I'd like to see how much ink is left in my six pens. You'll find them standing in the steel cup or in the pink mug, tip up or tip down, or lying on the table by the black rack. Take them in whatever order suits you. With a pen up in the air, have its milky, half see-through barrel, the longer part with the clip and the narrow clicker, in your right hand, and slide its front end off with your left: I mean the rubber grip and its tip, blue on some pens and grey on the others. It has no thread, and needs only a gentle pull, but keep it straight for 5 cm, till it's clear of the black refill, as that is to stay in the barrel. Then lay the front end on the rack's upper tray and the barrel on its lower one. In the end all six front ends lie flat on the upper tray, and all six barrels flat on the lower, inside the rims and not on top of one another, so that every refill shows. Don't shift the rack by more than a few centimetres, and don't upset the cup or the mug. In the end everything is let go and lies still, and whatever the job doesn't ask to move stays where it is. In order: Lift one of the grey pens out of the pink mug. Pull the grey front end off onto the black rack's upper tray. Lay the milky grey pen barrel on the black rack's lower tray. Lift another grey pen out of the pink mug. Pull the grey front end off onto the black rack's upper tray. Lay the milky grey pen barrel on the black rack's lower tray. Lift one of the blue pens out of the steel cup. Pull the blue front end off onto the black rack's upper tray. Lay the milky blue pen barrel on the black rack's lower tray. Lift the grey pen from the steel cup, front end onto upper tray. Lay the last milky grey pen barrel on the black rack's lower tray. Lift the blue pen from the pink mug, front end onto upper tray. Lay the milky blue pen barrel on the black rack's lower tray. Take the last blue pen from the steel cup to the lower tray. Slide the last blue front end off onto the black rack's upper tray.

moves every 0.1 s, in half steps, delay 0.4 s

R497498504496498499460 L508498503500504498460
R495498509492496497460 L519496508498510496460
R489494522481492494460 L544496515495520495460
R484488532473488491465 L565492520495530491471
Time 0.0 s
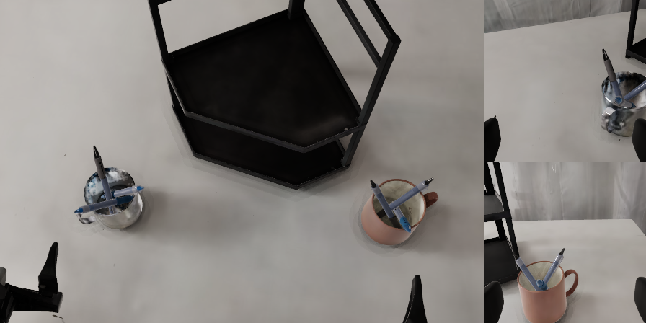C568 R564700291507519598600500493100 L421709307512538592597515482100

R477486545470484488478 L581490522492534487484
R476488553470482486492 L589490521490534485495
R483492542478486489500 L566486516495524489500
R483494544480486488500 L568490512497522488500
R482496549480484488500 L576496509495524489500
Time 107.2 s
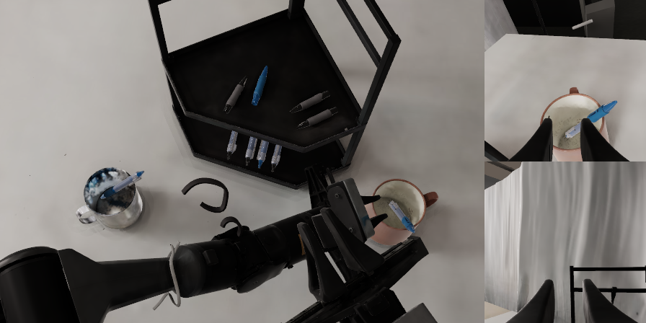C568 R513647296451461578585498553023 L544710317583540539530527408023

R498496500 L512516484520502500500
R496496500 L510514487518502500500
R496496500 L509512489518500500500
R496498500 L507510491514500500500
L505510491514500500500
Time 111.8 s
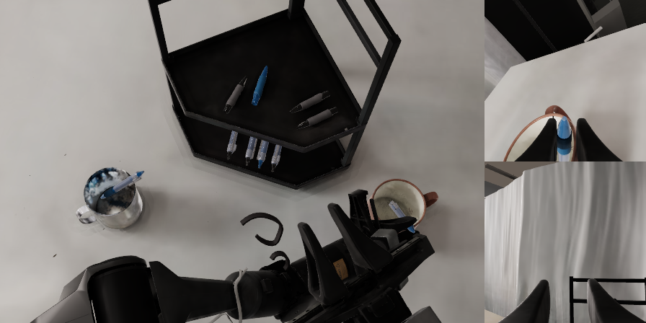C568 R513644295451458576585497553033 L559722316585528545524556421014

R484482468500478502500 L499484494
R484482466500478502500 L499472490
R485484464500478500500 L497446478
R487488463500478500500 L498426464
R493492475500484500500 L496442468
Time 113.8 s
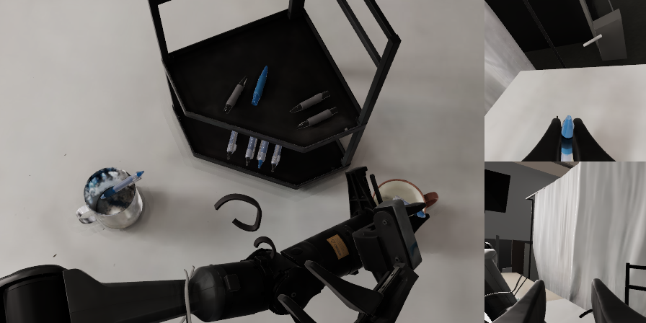C568 R508650281426466559564492576036 L553694314583534544529542414011

R508536531499514494500 L445472547464488488490
R507530525500512496500 L458476533471492492490
R510532531499514494500 L450476532469490492490
R510534535501516494500 L443474531465488490490
R513538541501518492500 L435470526458484487490
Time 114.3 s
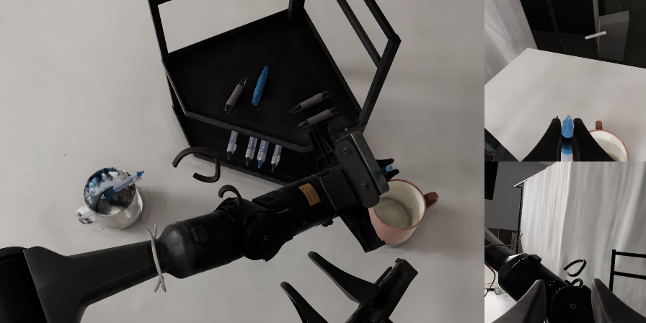C568 R510656285430469564570488571036 L544690326581540543539519410011

R513538543501518492500 L428468523454480486490
R513536541499516494500 L429472515452482486490
R513534539499516494500 L430476507452482488490
R512530535499514494500 L435476498454482488490
R514528533499514494500 L437474494452482486490
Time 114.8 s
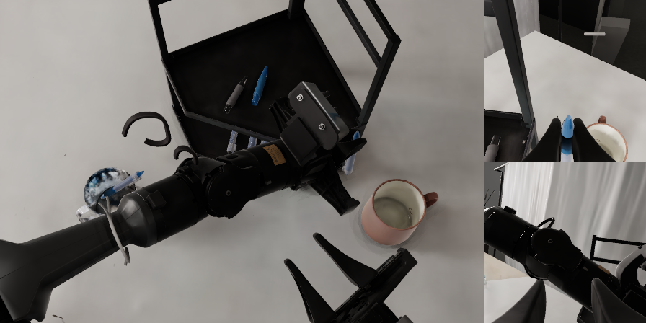C568 R511663293436474572577484562036 L533684333580545541548493413011

R514528531500512496500 L440472489454482486490
R514526529498510496500 L442470485454482486490
R513524527498510498500 L445468481454482484490
R511522523498508498500 L449466478456482483490
R509518525500508498500 L453464478455482481490
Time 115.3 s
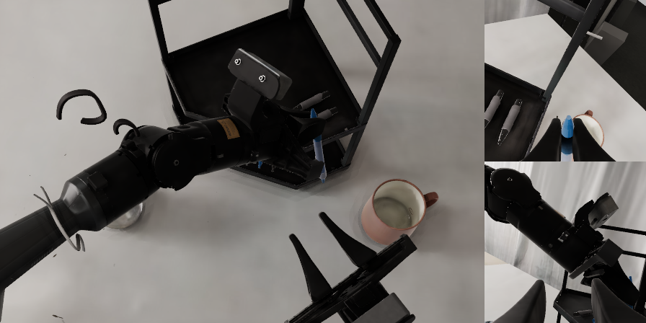C568 R514669301443478579582480554036 L520677334579550537558462427011

R507516525500506498500 L459462477457482481490
R504510518 L471472481468488486490
R496500519 L478472483472488485490
R491494521 L482468486476490487490
R491490521 L484466488480490486490
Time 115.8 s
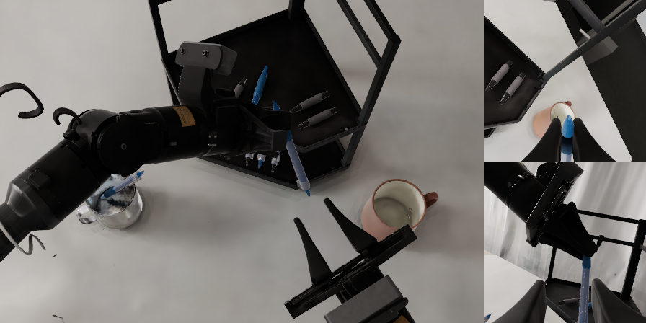C568 R516673306447481583584478549036 L510670332579551533560439449011

R491490521 L491472489486494488490
R490490519 L495478493491496491490
R492492517 L497480494493498493490
R494492513 L497484494495498495490
R494492513 L498486496
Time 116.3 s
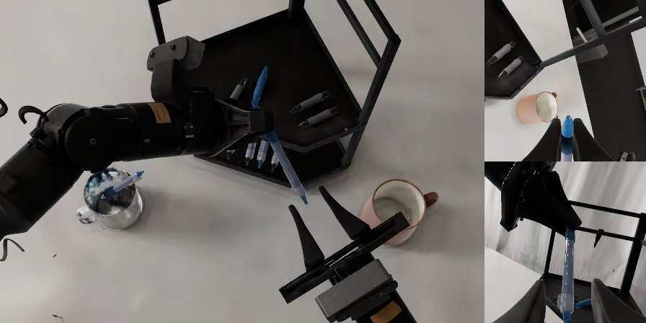C568 R514675311448483584585477548036 L505664329580551530559425469011

R494492515 L500488496
R494492515 L500488498
R497492510 L500488498
R499494506 L500488498
R500496504 L500492498
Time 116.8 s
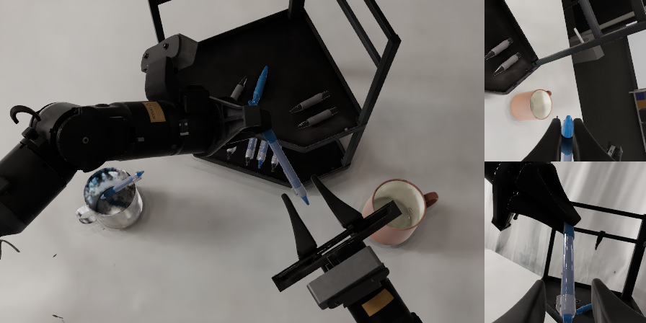C568 R512675314448483584585477548036 L504663328581551529558423474011

R500496502 L500494498
R502494502 L500496498
R502494502
R502496502
R500498500
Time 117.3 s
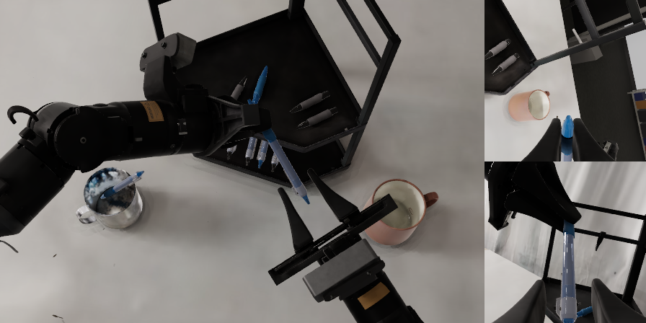C568 R511674315448483584585477548036 L504662328582550530557422474011

hold
hold
hold
hold
R500500500500502502465
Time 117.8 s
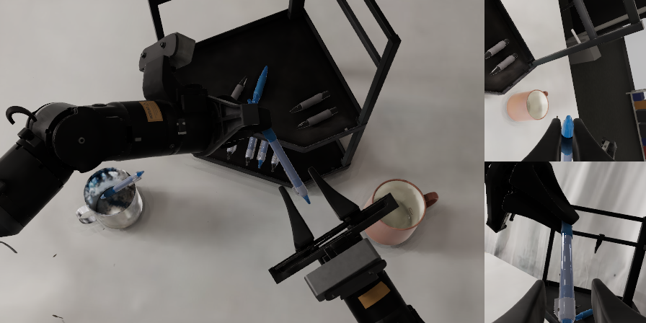C568 R512674316448482584585478548036 L504661328582549530557422474011

R498500498498504502465
R498500498500504502480
R500500500500504500491
R502500502500502500491 L498500502
R502500502500502500491 L499498504
L492490513
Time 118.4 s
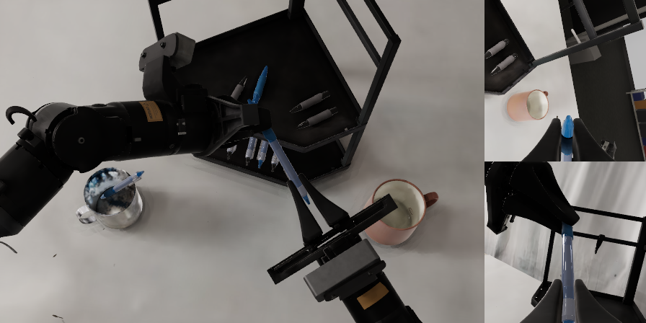C568 R511674315449481584585479548010 L504661328582549530557422473011

L485482522
L474470537
R502506502 L464462555
R502512500496500499491 L459456561
R500518500494500499491 L457454564
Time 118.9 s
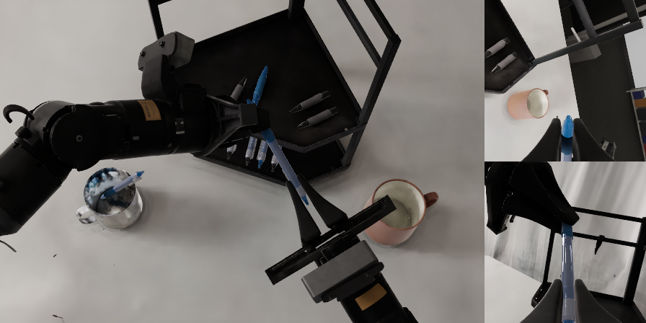C568 R511673315449481584586479547010 L503661328582550528557422473011

R494546499483500496491 L480482547493500505490
R490572497475500495491 L498508536487502508490
R490572497475500495491 L507522525485500508490
R489580495471502495491 L517538520479496511490
R489584495469502494491 L526550517475492511490
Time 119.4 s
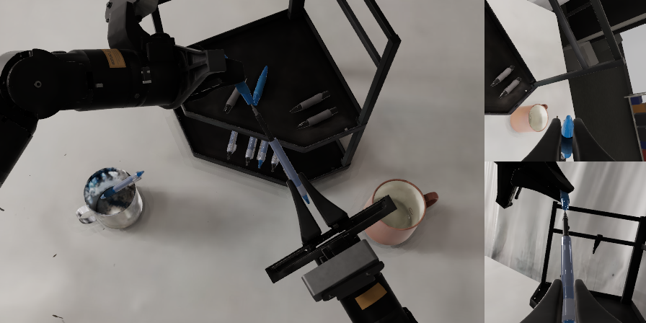C568 R511674316450482585586480546010 L496651338582548531556422473011

R489592493467502494491 L534556516473492511490
R492596497467506492491 L538558515471490510490
R492598497467510492491 L538556515473486507490
R496590499469512492491 L534552514475486507490
R499588508469518494491 L534552516475482507490
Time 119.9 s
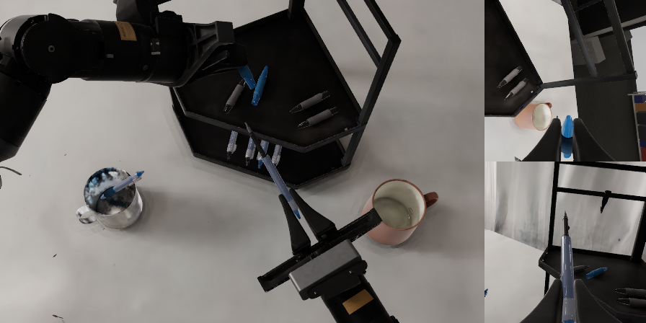C568 R510689315452499588587486547010 L498654343579555527560422482011

R498586514471522494491 L535552522474478505490
R496568515477518495491 L529544519478482505490
R499564524479526496491 L531548522476478505490
R498566534482532498491 L535550526476474503490
R499564544484540500491 L538558530472468503490
